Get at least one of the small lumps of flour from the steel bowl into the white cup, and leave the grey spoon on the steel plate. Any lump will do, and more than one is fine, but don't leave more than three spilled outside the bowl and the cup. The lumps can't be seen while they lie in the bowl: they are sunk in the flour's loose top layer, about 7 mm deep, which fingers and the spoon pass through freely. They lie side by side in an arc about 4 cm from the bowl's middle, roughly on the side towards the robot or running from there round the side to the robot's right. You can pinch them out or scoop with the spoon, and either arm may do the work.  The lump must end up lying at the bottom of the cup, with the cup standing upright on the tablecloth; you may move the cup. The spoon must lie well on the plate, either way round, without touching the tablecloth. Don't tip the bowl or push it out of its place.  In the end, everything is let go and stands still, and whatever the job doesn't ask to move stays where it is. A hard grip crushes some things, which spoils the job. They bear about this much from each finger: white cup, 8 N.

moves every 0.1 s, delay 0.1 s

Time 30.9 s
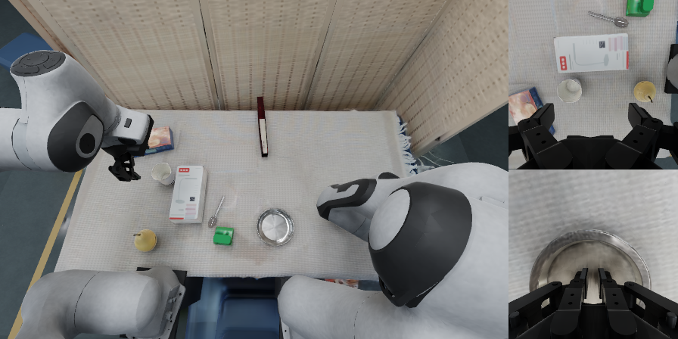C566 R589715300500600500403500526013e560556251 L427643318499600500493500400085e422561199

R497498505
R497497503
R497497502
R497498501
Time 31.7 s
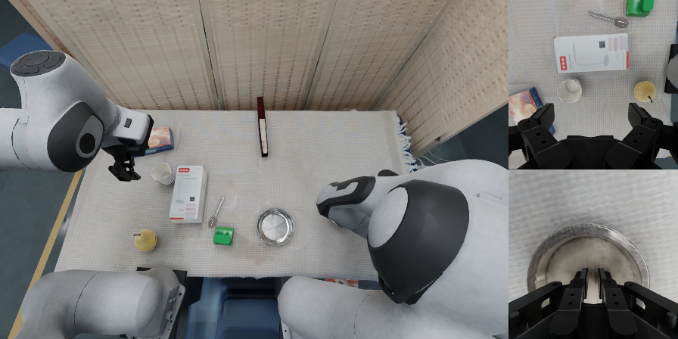C566 R589715301500600500404500527013e560557251 L427643318499600500493500400085e422561199

R499497500
R501497499
R501497499
R502497499
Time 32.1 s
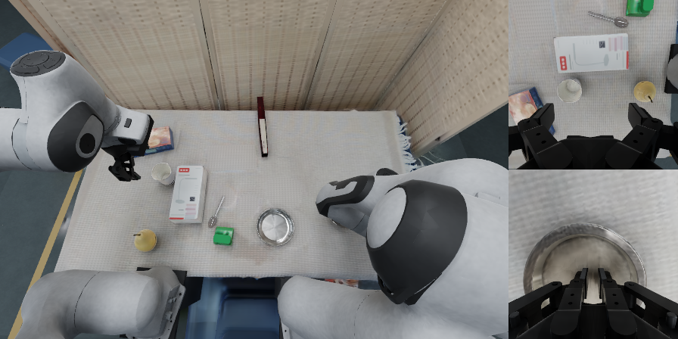C566 R588715301500600499404500527013e560557251 L427643318499600500493500400085e422561199

R501497499
R501498499
R500498499
hold
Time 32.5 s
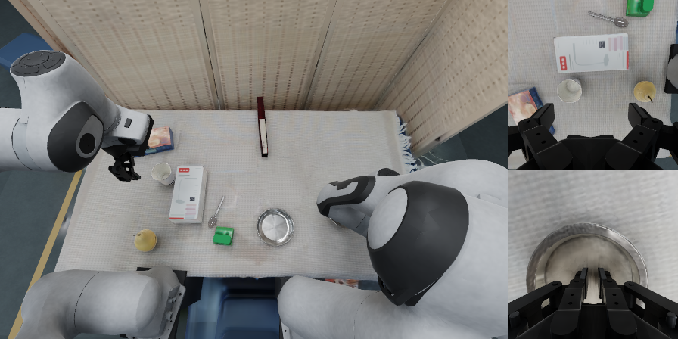C566 R589714301500600500404500527013e560556251 L427643318499600500493500400085e422561199

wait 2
R499500498
R499501498
R499501498
hold
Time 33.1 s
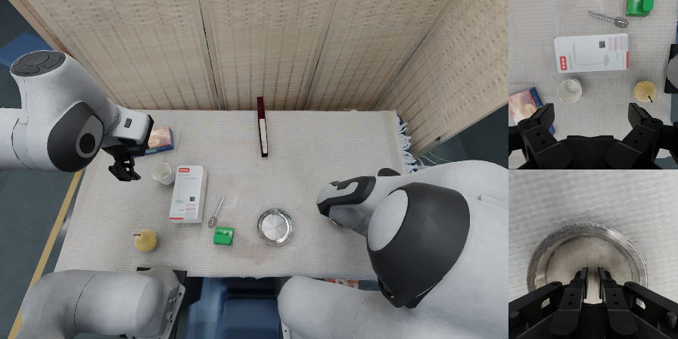C566 R589714301500600500404500527013e560556251 L427643318499600500493500400085e422561199

hold
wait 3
R500498499
R501497497
R501498495
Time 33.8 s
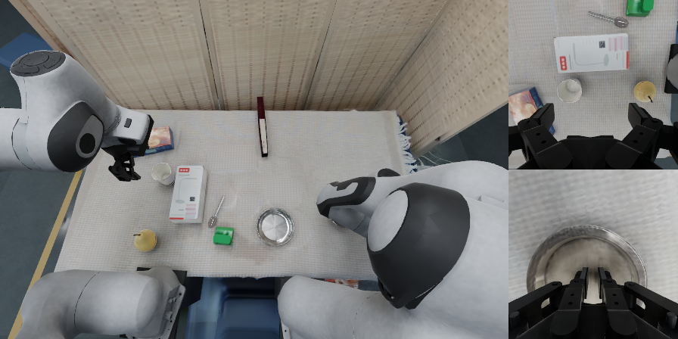C566 R588714301500600499404500527013e560556250 L427643318499600500493500400085e422561199

R501498493
R501499492
R501500492
R501500492
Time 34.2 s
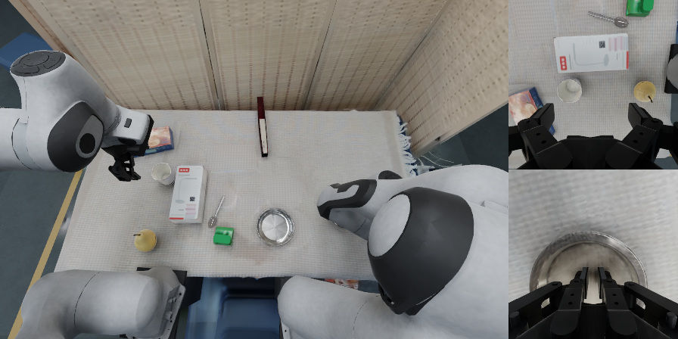C566 R588714299500600499404500528013e559556249 L427643318499600500493500400085e422561199

R502501493
R502501494
R503501496
R504501497
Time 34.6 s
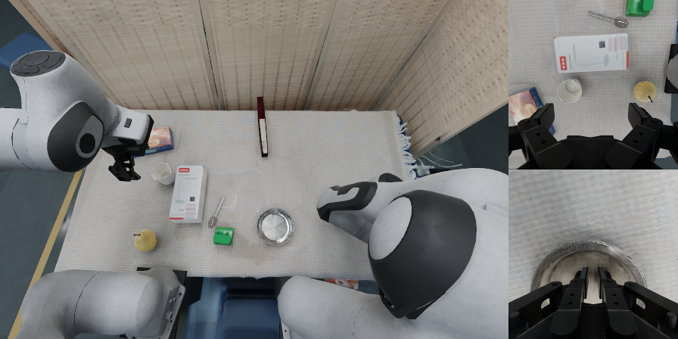C566 R588714297499600499404500528013e559556248 L427643318499600500493500400085e422561199

R504501498
R504500499
R504500499
R505500500
R505500500
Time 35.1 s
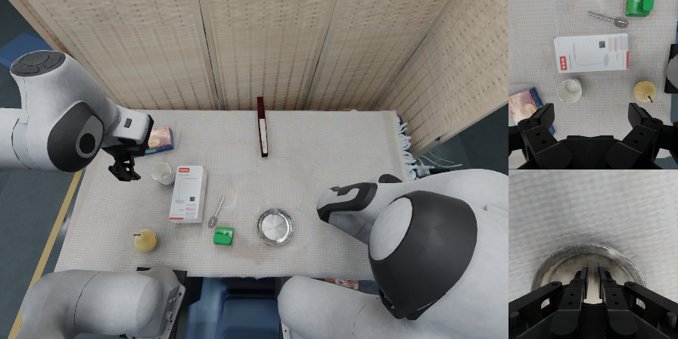C566 R588714296499600499404500528013e559555248 L427643318499600500493500400085e422561199

R504500499
R503501499
R502501499
hold
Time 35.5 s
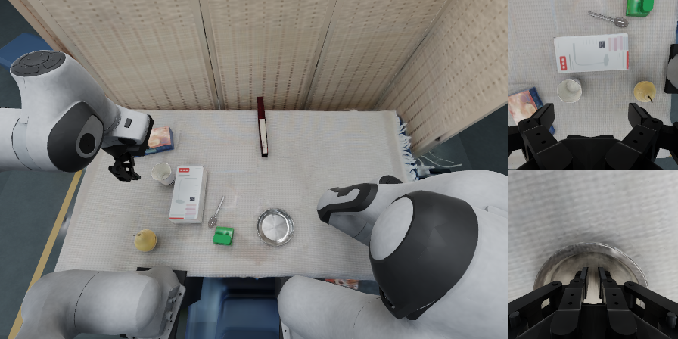C566 R588714296500600500404500527013e559555248 L427643318499600500493500400085e422561199

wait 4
R499501500
R499502499
R499502498
R498502496
R498502496
